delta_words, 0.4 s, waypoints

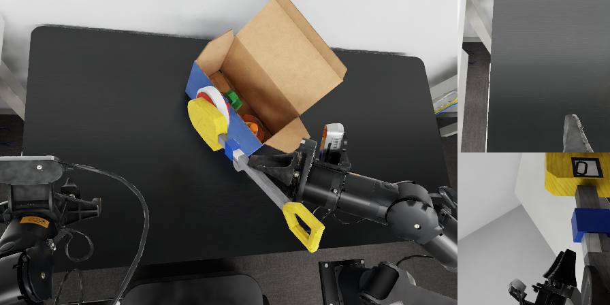R 170 490 110, -84 44 34, 20 81 -56, 16. L -131 581 81, -4 83 56, 100 0 6, 35. Camera 850, 24 94 25, 97 -25 0

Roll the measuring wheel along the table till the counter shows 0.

R left 49 down 89 away 28 tipaway 20 ccw 4 tipright 11 close 16 L right 0 open 1
